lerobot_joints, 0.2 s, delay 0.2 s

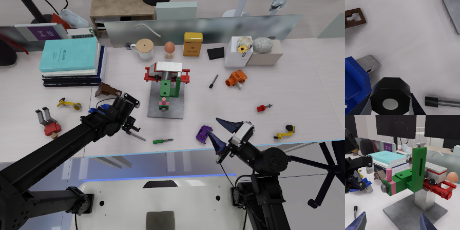R joints 4 22 17 8 -44 3, 218 -178 248, 70 72 0, 72 -70 -4, 53. L joints -32 87 60 -38 -21 3, 322 160 103, 51 7 -86, -45 -82 -34, 36. Camera 32 -29 793, 39 -3 -92, -4 -100 1
{"right_j1.pos": 4.1, "right_j2.pos": 22.1, "right_j3.pos": 16.5, "right_j4.pos": 7.5, "right_j5.pos": -43.9, "right_j6.pos": 3.3, "right_grip.pos": 61, "left_j1.pos": -32.2, "left_j2.pos": 87.3, "left_j3.pos": 59.8, "left_j4.pos": -37.5, "left_j5.pos": -20.6, "left_j6.pos": 2.7, "left_grip.pos": 41}

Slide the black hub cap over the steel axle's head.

{"right_j1.pos": 4.1, "right_j2.pos": 22.1, "right_j3.pos": 16.5, "right_j4.pos": 7.5, "right_j5.pos": -43.9, "right_j6.pos": 3.3, "right_grip.pos": 62, "left_j1.pos": -43.2, "left_j2.pos": 84.9, "left_j3.pos": 58.6, "left_j4.pos": -22.7, "left_j5.pos": -33.7, "left_j6.pos": 2.5, "left_grip.pos": 0}
